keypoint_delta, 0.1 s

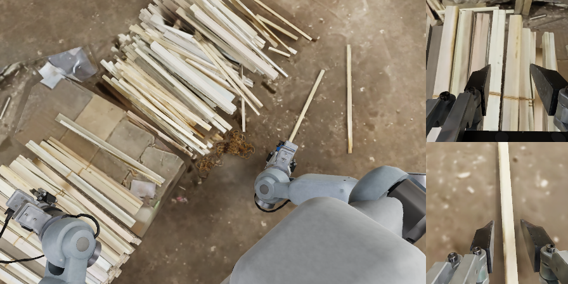R 240 1422 373, 27 81 52, 90 -1 -44, 29. L -453 1063 163, -61 69 39, 53 -1 85, 41. Camera 1437, 0 96 28, 100 0 0

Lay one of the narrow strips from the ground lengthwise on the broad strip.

R500481498496500502504500498 L500500500503500504498500496
